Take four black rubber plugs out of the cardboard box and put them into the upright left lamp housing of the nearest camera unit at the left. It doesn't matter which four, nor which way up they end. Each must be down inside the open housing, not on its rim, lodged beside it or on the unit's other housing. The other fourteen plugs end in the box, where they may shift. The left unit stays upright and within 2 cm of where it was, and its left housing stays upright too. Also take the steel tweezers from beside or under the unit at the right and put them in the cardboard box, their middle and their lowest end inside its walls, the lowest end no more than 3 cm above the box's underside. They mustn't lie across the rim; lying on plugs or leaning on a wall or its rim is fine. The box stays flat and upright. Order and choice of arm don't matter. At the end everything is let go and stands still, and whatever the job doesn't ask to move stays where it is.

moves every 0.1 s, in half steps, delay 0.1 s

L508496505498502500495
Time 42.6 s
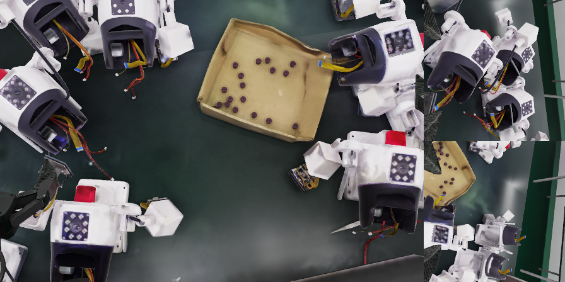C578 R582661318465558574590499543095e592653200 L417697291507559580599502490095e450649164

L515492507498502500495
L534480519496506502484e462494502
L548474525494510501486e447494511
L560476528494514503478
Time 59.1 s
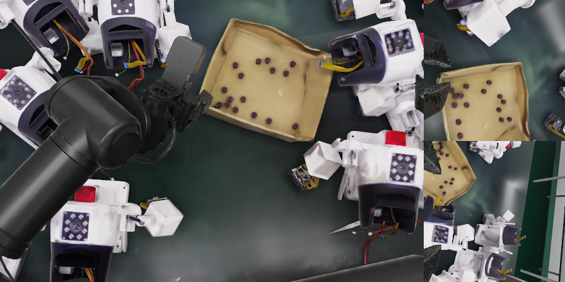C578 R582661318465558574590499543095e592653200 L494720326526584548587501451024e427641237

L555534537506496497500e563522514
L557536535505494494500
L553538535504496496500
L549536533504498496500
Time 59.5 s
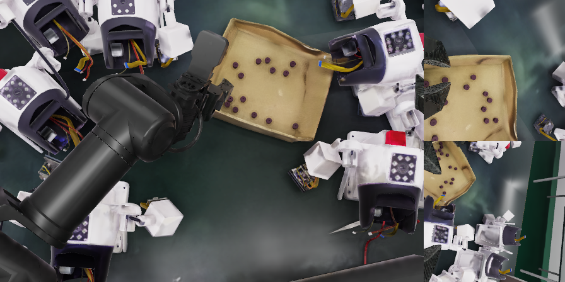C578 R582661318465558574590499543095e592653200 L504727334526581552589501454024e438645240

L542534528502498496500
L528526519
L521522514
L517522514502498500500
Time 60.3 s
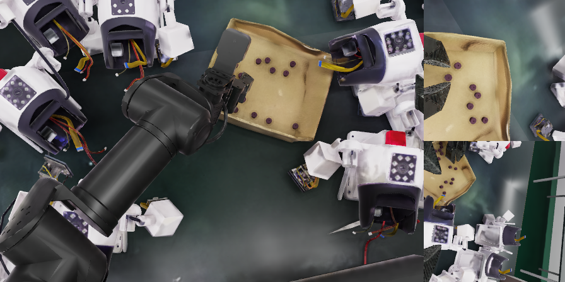C578 R582661318465558574590499543095e592653200 L514737341527580554590500456024e453645245

L508510505e505490515
L503510508
L505512507
L508508505
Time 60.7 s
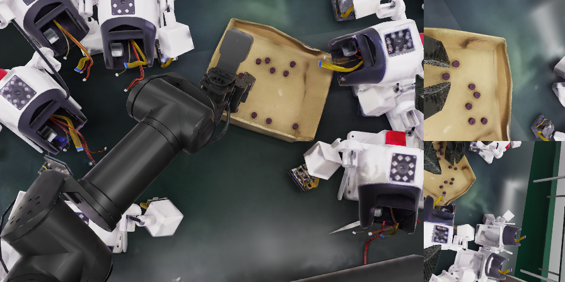C578 R582661318465558574590499543095e592653200 L515739341527580554590500456024e455644248

L504502502
hold
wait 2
L502510502
L502520502502502498500
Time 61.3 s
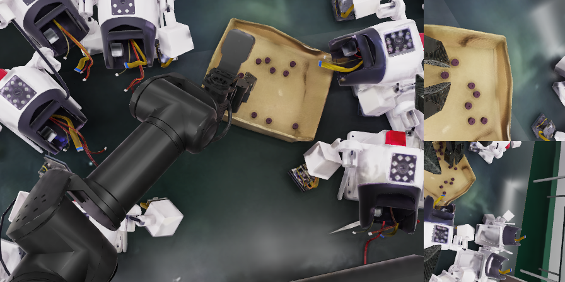C578 R582661318465558574590499543095e592653200 L516740342527579555590500456024e457644248

L502524498
L498516496
L502512496
L500514500
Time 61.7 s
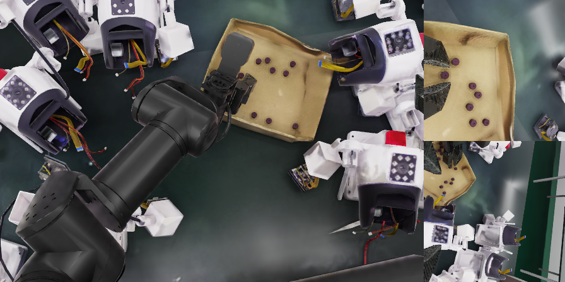C578 R582661318465558574590499543095e592653200 L516743342528579555590500455024e459644248

L500516498
L500516498
L502512500
L500508500502500500484
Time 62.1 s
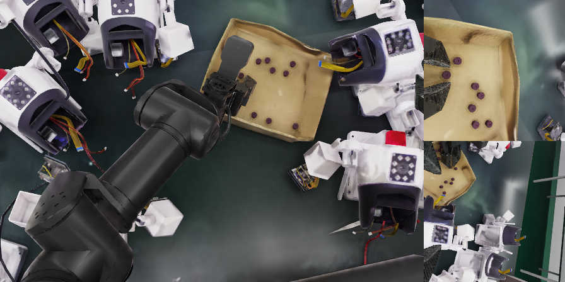C578 R582661318465558574590499543095e592653200 L517746342528579555589499455024e462643248

L500502502502500500484
L498502498500500500489e495496506
L498502498
L496502500
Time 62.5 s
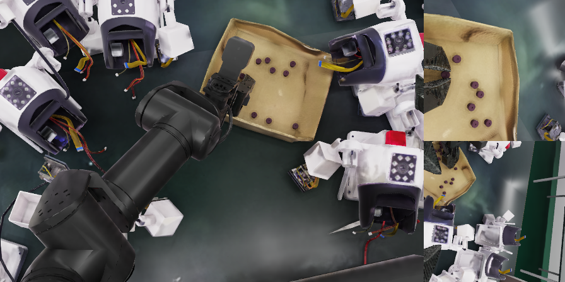C578 R582661318465558574590499543095e592653200 L517747342528578555590499456011e462643249

L494502499
L498502498
hold
hold
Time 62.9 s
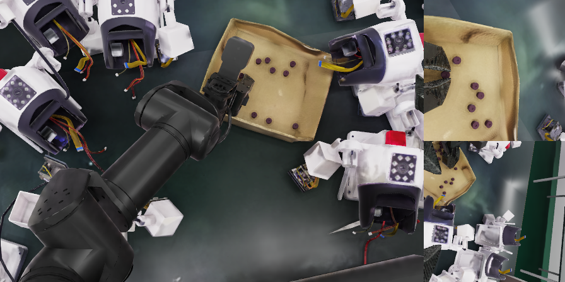C578 R582661318465558574590499543095e592653200 L517747342528578556589500455011e462643249

hold
L498484498
L500468498
L492436495
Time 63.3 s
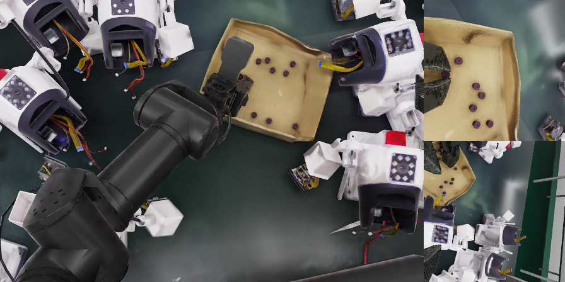C578 R582661318465558574590499543095e592653200 L516745341527579555590500456011e459643249

L487412489500502500500
L460410472496506504500
L446416459494508503500
L426422453493508505500
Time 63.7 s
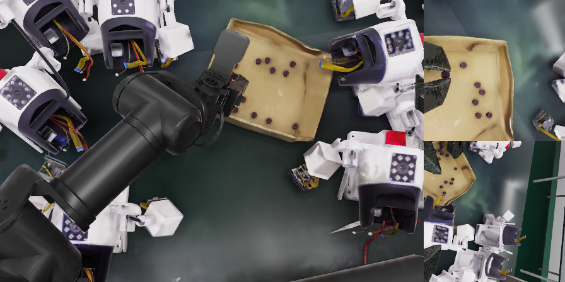C578 R582661318465558574590499543095e592653200 L510731336527581551588500453011e443642246

L423426447493508505500
L423428447493508505500
L423428447493508505500
L423428447493508507500
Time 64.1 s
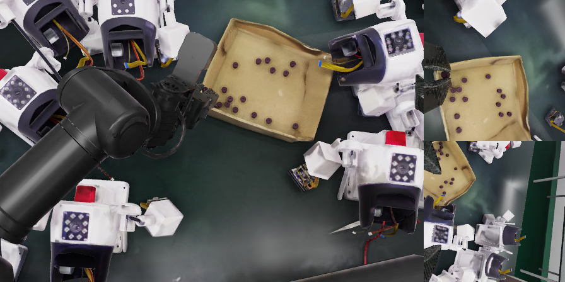C578 R582661318465558574590499543095e592653200 L495718323526586544586500448011e424637241

L421428446495508508500e435470466
L421428446495508508500e439468464
L421430442491508505500
L421430446493508505500
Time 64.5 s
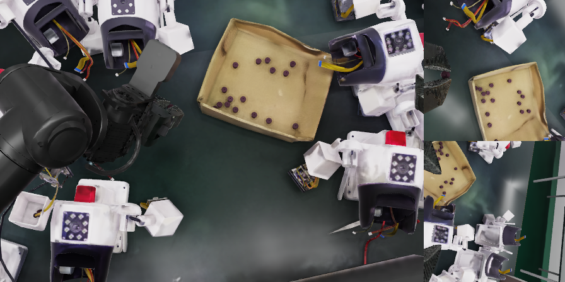C578 R582661318465558574590499543095e592653200 L479705310524590536582501443011e411630234

L417430448493508507500
L430444453495506508500
L441456466497504506500
L453466467498506504500e462444476
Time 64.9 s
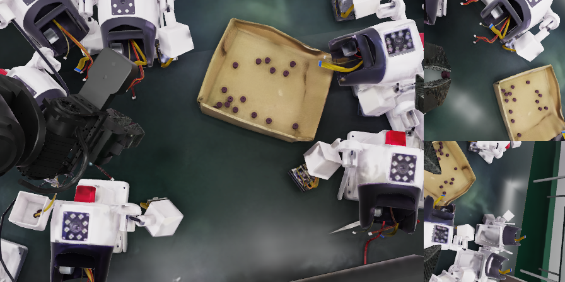C578 R582661318465558574590499543095e592653200 L464693299522593530579501439011e400620228

L447476467498504504500e461440468
L443484463498504504500
L462492474
L464498473498502502500
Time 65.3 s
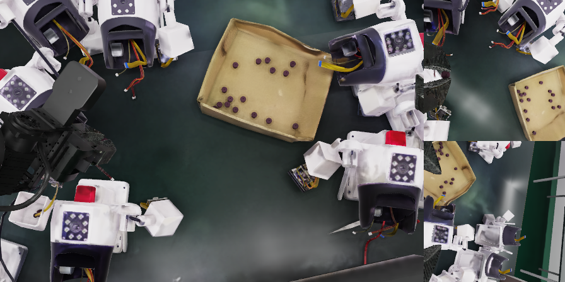C578 R582661318465558574590499543095e592653200 L454689291521594527578501437011e392609220

L457500464
L442500456498502504500
L444500453496504504500
L444500455
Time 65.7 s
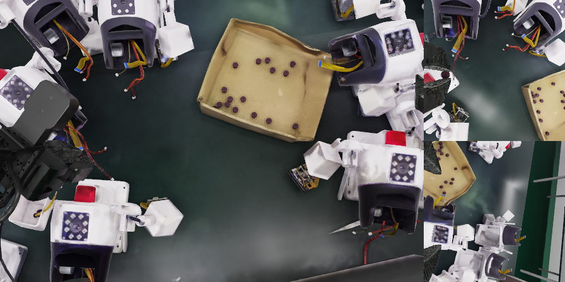C578 R582661318465558574590499543095e592653200 L444689284520595524576500435011e388601212

L444502453498502504500
L446504453496504504500
L454502457496504502500
L465502469
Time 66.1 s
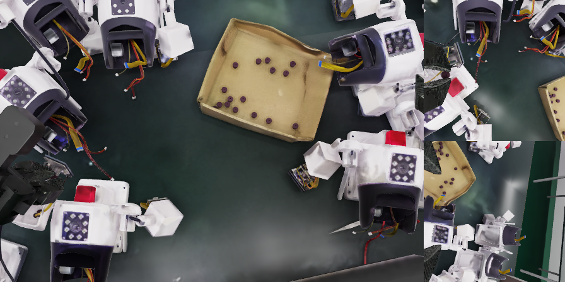C578 R582661318465558574590499543095e592653200 L433689275519596522575500434011e386591202

L472502475498500502500
L478500478
L480500482498502502500
L485500485
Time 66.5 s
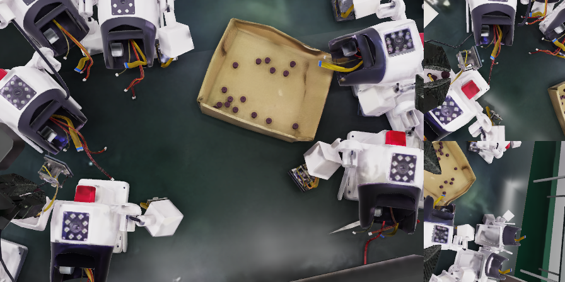C578 R582661318465558574590499543095e592653200 L427690270518596521575500433011e385584197

L489500489
L491500491
L493500491
L493500491
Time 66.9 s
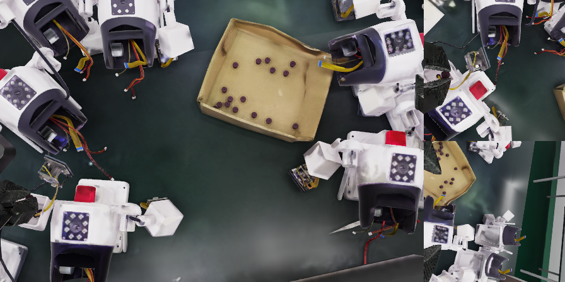C578 R582661318465558574590499543095e592653200 L424690268518596520574500433011e386581195

L491500491500502500500
L493500493
hold
hold
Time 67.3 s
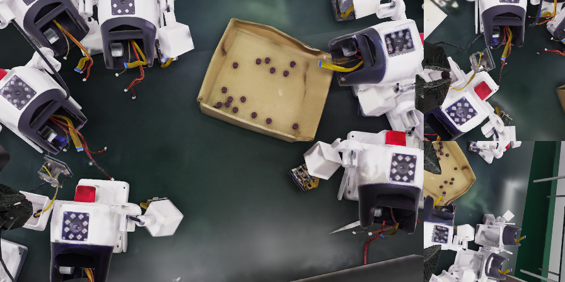C578 R582661318465558574590499543095e592653200 L422690266518596519574500433011e386579194

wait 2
L502508500
L502516500
L502520500
L502516500
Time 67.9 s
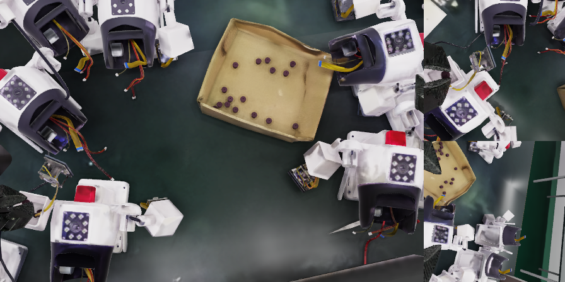C578 R582661318465558574590499543095e592653200 L422692266518596519574500432011e386580194

L502516500
L502516502
L502514500
L500508502500500500507
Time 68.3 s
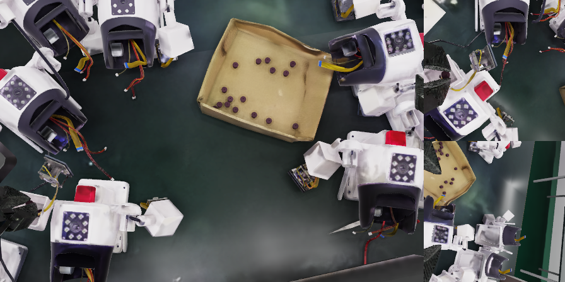C578 R582661318465558574590499543095e592653200 L423695266518596519574500432011e386581195

L500504502500500500507
L500502502500500500505
hold
hold
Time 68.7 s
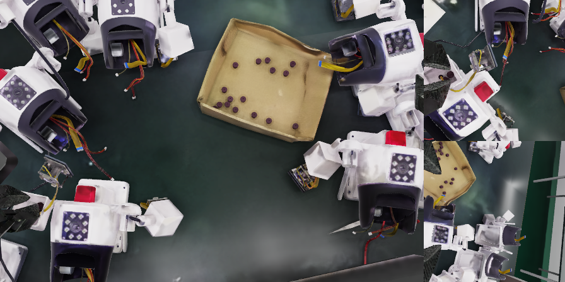C578 R582661318465558574590499543095e592653200 L423695266518596520574500432016e386582195

hold
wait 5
L502486502
L506472503
L516460518502498500500
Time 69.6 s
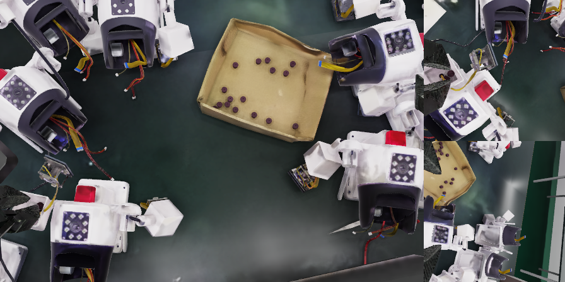C578 R582661318465558574590499543095e592653200 L423694266518597519574499433017e386582195

L525460529
L540476544506496501500
L549492551506494499500
L557502552504494496500
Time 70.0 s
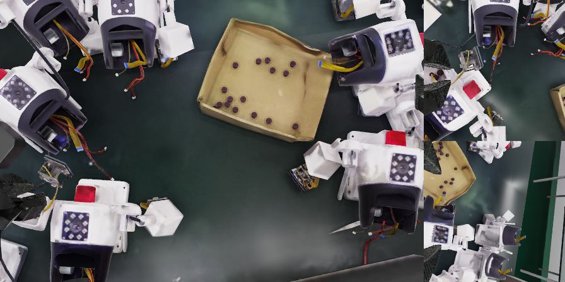C578 R582661318465558574590499543095e592653200 L429689271517596520576500435017e386586199

L553504555506494499500
L555506553506494499505
L555506551504492498505
L555506551504492498506
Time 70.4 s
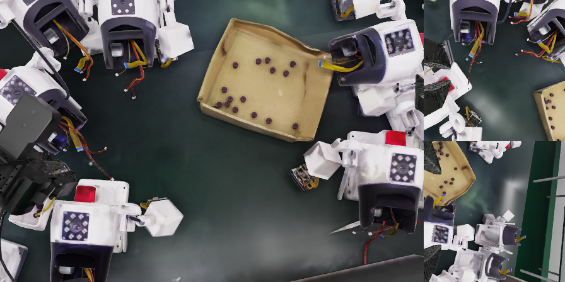C578 R582661318465558574590499543095e592653200 L440691281516596524579502439019e387599209

L553506553504494498500
L554510547504494496500
L554516543504492496500
L555526535504492498500
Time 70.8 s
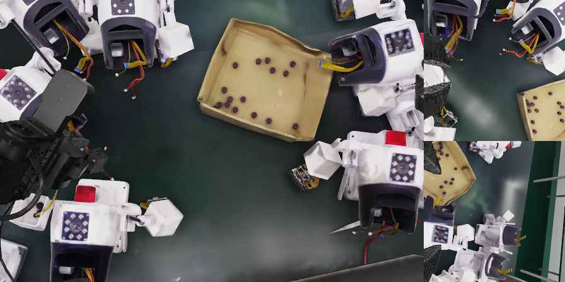C578 R582661318465558574590499543095e592653200 L450693290516595527582502443023e393611220

L559530534504492498500
L560534528502492496500
L558536526502492496500
L556536527502492498500
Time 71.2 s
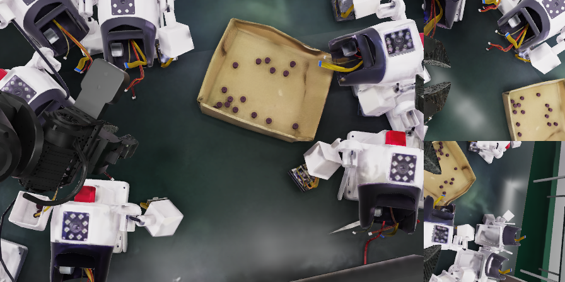C578 R582661318465558574590499543095e592653200 L461699297515594531586503448023e400620227

L558536528502492498500
L558536528502492498500
L556536525502492498500
L558536526504492498500
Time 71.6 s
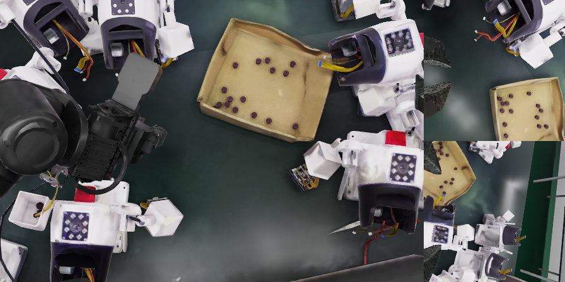C578 R582661318465558574590499543095e592653200 L472706303514593534588504453023e408628232

L558536528504492498500
L558536526502492498500
L556534527502492498500
L556536527502492498500
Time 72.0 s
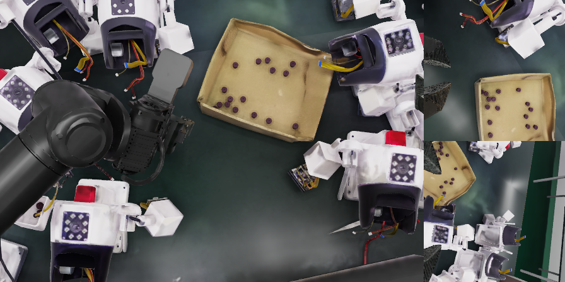C578 R582661318465558574590499543095e592653200 L484713309513592537591504459023e418635237

L554536525502492498500
L556536525502492498500
L556536527504492498500
L556534527504492498500e563526510
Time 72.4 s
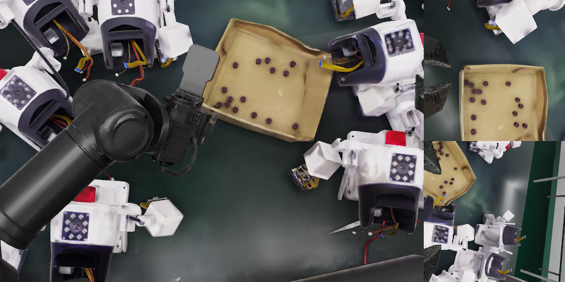C578 R582661318465558574590499543095e592653200 L494720315512591540593504464023e429640240

L556536523502492498500e565524510
L558536524502492498500
L556534527502492498500
L552536525502494498500
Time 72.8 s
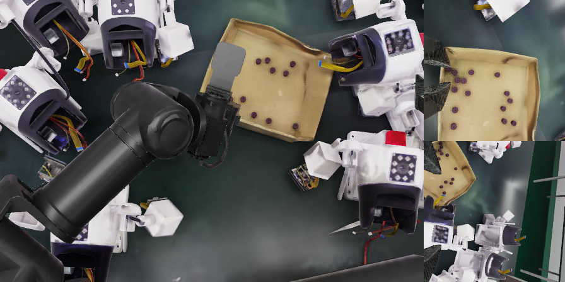C578 R582661318465558574590499543095e592653200 L506727321510590543595504469023e441644243

L540532524502494498500
L527526517
L519522514
L515520513
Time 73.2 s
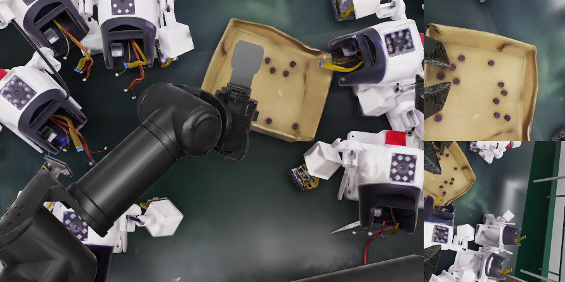C578 R582661318465558574590499543095e592653200 L513734325510589544596503472023e450645245

L513520511
L511516509
L507512509
L505508507
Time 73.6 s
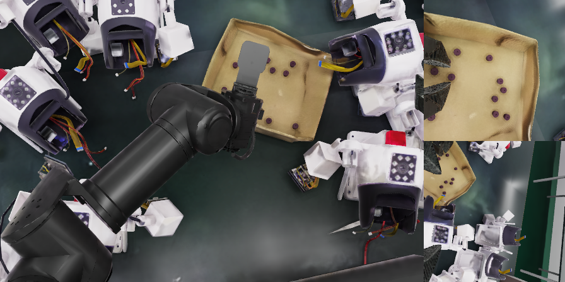C578 R582661318465558574590499543095e592653200 L516738326510589544596503472023e455644247

L505508507
L507508507e507488515
L507510509e506488517
L499506510
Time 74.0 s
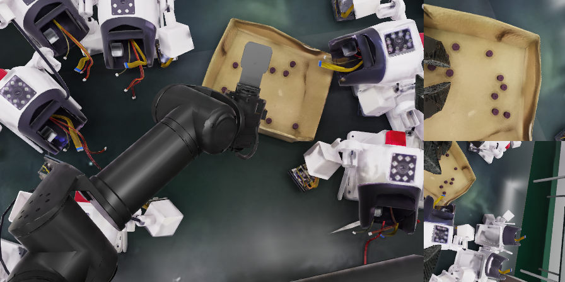C578 R582661318465558574590499543095e592653200 L518740327510589544596503472023e457643248

L499500506
L500498504
L500498504
L500498504
L500498504
hold
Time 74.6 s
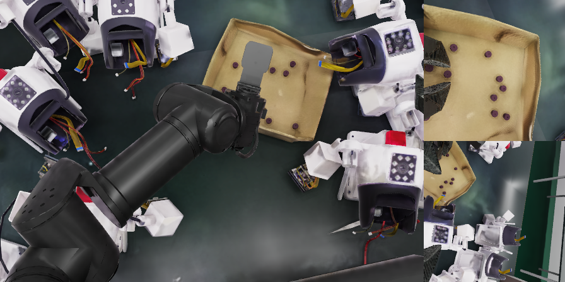C578 R582661318465558574590499543095e592653200 L517740327510589544596503472023e458643249

hold
hold
L500510500502498500495
L500520500502498500495
L501524494
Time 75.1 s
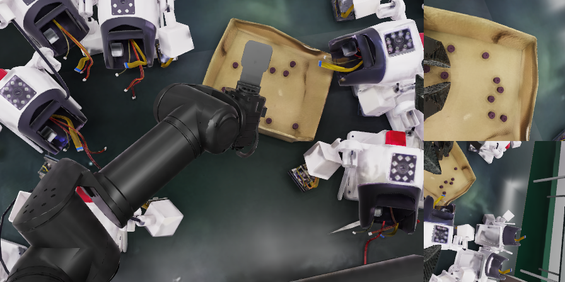C578 R582661318465558574590499543095e592653200 L517741328509589545596504473022e458643249

L498516496
L498512498
L498514498
L500516498
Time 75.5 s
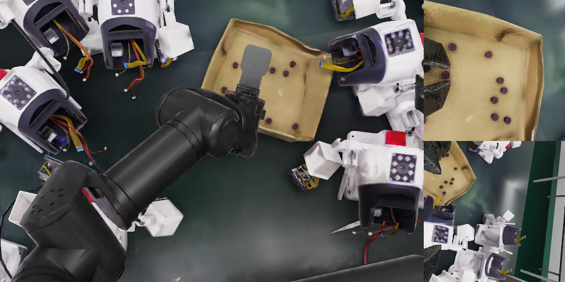C578 R582661318465558574590499543095e592653200 L517744328509589545596504473019e460643249

L500518496
L500514496e507494509
L498508496498500502489e501494508
L494502501500502502489
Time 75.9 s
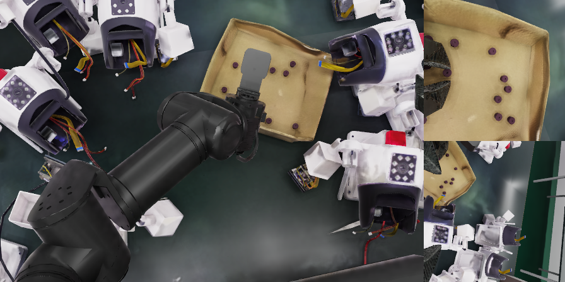C578 R582661318465558574590499543095e592653200 L518747327510589545596503473018e461643249

L494502501500500502492
L496502500
L494502499
L496502500
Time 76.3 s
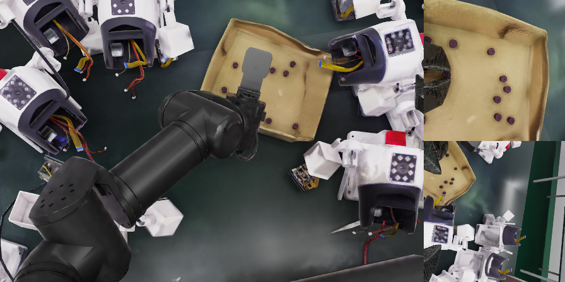C578 R582661318465558574590499543095e592653200 L518747328509589545596504473011e461642250

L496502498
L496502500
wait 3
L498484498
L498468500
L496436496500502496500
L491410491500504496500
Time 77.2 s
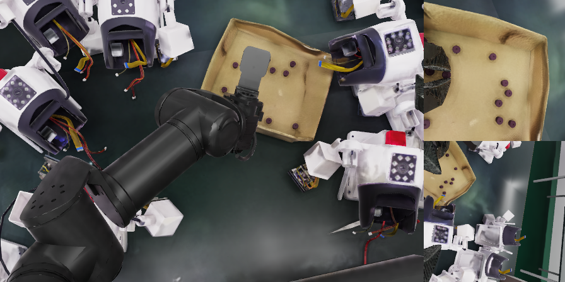C578 R582661318465558574590499543095e592653200 L516743327508590544596505473011e457642250

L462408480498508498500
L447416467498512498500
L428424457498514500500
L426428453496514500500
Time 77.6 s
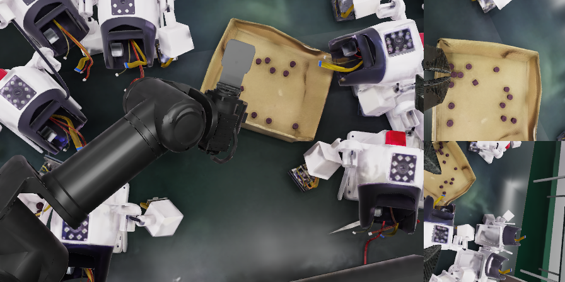C578 R582661318465558574590499543095e592653200 L506727320510591541594504467006e441641248

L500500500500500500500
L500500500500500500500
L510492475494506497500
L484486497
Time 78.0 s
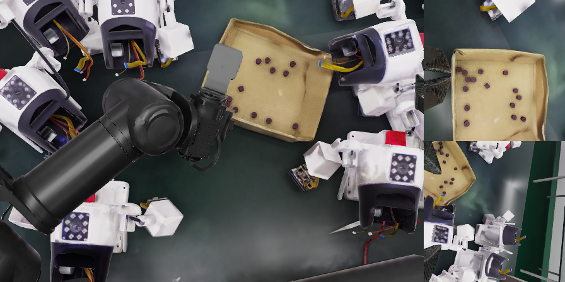C578 R582661318465558574590499543095e592653200 L500724316510592538593504464006e434639246

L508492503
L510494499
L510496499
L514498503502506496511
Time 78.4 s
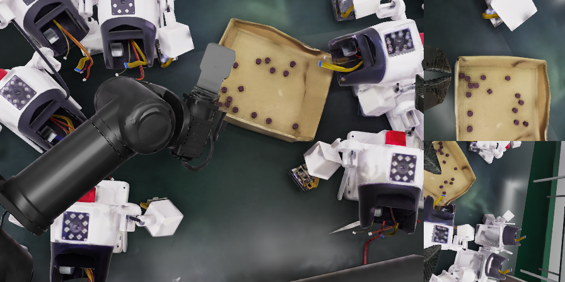C578 R582661318465558574590499543095e592653200 L498723316510592538593505464006e432638246

L515502509502510496511
L520510520504520498516
L525520529504528498511
L531524531504534496507
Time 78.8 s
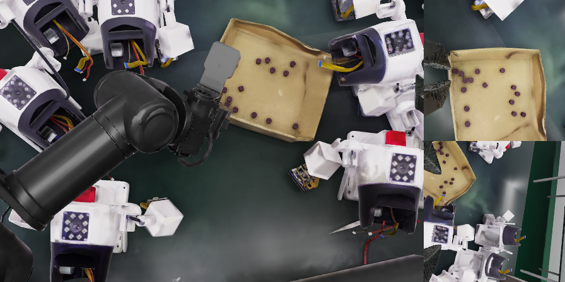C578 R582661318465558574590499543095e592653200 L502725318517591538589503454019e433637248

L529526535506538499500
L529528537506538499500
L533528535506538497500
L529528535506534499500
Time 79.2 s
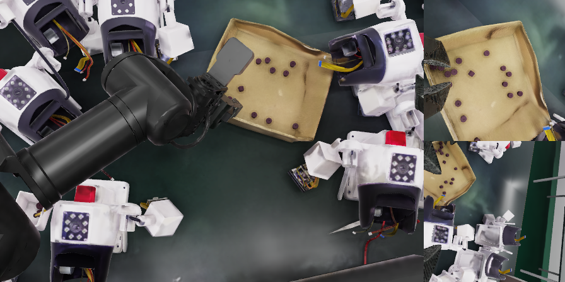C578 R582661318465558574590499543095e592653200 L509731325529589535573503432024e437633254

L523526528506530499500
L518518522504522498500
L512516517502518500500
L515512515502516498500
